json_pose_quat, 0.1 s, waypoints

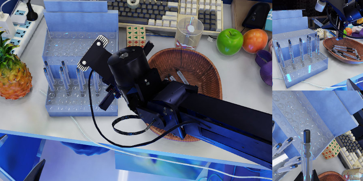R 420 6 191, 83 27 -49, 54 -61 58, 9. L 216 185 185, 83 -55 -2, -55 -83 -1, 88. Camera -3 -1 724, 55 -5 -83, -4 -100 4
{"right": {"position": [0.420, 0.006, 0.191], "rotation": [0.102, 0.749, 0.429, 0.495], "gripper": 0.009}, "left": {"position": [0.216, 0.185, 0.185], "rotation": [0.201, 0.682, -0.208, 0.671], "gripper": 0.088}}

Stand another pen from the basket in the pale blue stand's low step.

{"right": {"position": [0.401, 0.037, 0.201], "rotation": [0.077, 0.745, 0.381, 0.542], "gripper": 0.000}, "left": {"position": [0.216, 0.185, 0.186]}}
